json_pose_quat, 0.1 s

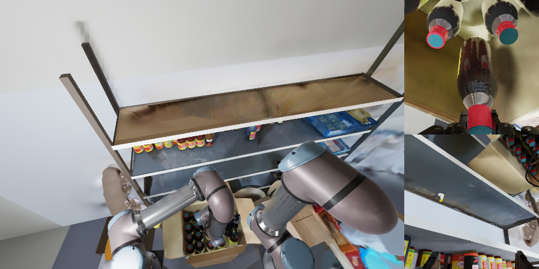R 443 -388 107, 52 66 -55, -78 62 0, 87. L 211 -181 -350, -45 -45 -77, 71 -71 0, 29. Camera -92 26 992, 68 -1 -73, -4 -100 -2
{"right": {"position": [0.443, -0.388, 0.107], "rotation": [0.428, -0.383, 0.792, 0.209], "gripper": 0.087}, "left": {"position": [0.211, -0.181, -0.350], "rotation": [0.128, 0.868, 0.361, -0.314], "gripper": 0.029}}

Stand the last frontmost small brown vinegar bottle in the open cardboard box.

{"right": {"position": [0.443, -0.388, 0.108], "rotation": [0.428, -0.382, 0.792, 0.209], "gripper": 0.088}, "left": {"position": [0.210, -0.180, -0.440], "rotation": [0.130, 0.868, 0.362, -0.314], "gripper": 0.000}}
